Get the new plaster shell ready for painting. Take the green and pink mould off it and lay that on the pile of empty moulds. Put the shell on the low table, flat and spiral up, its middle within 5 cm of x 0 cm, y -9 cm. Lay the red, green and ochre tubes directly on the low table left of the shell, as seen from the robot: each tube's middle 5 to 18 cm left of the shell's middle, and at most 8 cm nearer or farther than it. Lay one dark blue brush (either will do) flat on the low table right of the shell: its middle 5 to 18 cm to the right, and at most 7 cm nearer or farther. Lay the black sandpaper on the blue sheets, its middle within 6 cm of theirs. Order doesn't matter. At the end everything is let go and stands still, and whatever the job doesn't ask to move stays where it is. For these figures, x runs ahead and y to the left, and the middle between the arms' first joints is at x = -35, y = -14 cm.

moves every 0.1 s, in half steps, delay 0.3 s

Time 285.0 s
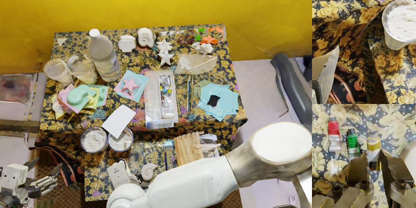C569 R474708256488596525590499544011e564607263 L419658265512574566598500482074e384581131

R504510497
hold
hold
hold
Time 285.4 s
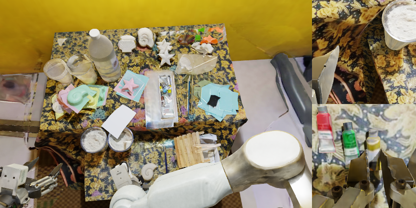C569 R474714255489596525590499544011e564613261 L419658265512574566598500482074e384581131

R502498501500500500514
R500498500500500500508
R500470500500500500506
R498444499
R507416504e523472513
R520404505e533462514
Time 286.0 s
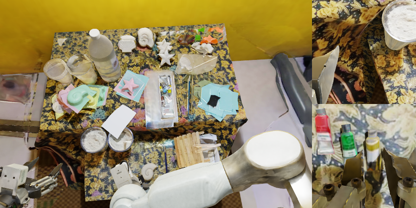C569 R475712256490596525590498544018e566611261 L419658265512574566598500482074e384581131

R539394508
R552390513
R546414512
R530438508e529424514
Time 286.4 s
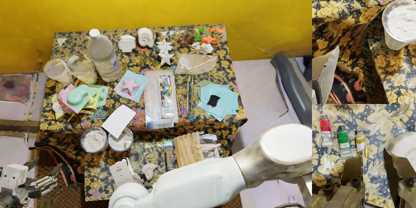C569 R479694257490596525590498543018e571604264 L419658265512574566598500482074e384581131

R514472499e508444511
R508488507
R504502497
hold
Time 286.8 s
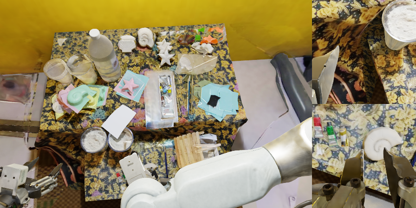C569 R486681260489596525590499544018e579594266 L419658265512574566598500482074e384581131

hold
hold
hold
hold
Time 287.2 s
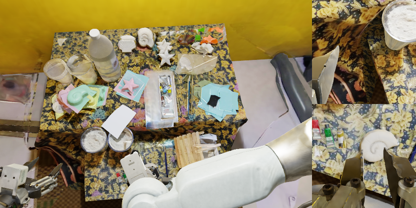C569 R486681259489596525590499544018e579592266 L419658265512574566598500482074e384581131

hold
hold
hold
hold
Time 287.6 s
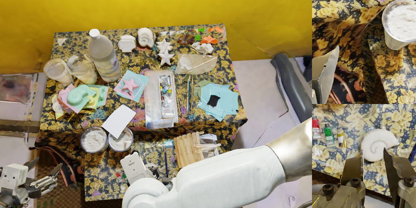C569 R486681259489596525590499544018e579592266 L419658265512574566598500482074e384581131

hold
hold
hold
hold
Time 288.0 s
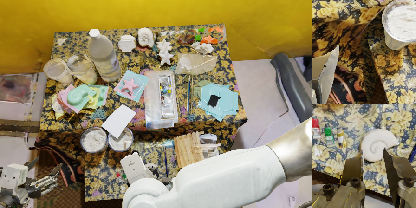C569 R486681259489596525590499544018e579592266 L419658265512574566598500482074e384581131

done
